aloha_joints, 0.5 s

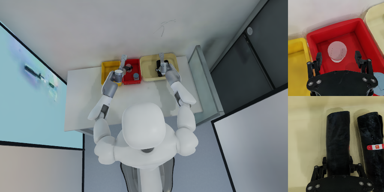R joints 74 15 -73 -33 94 48 -27, 699 -203 46, 51 0 -86, -1 -100 0, 44. L joints -63 16 53 -59 -60 44 15, 717 98 130, 75 -23 -62, -30 -96 0, 69. Camera -38 6 1242, 37 -3 -93, -10 -99 -1
[-1.098, 0.287, 0.928, -1.026, -1.042, 0.772, 0.262, 0.99, 1.291, 0.258, -1.276, -0.579, 1.633, 0.843, -0.468, 0.63]

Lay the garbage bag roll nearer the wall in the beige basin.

[-1.103, 0.274, 0.936, -0.993, -1.032, 0.757, 0.246, 1.00, 1.288, 0.260, -1.275, -0.582, 1.632, 0.838, -0.465, 0.85]
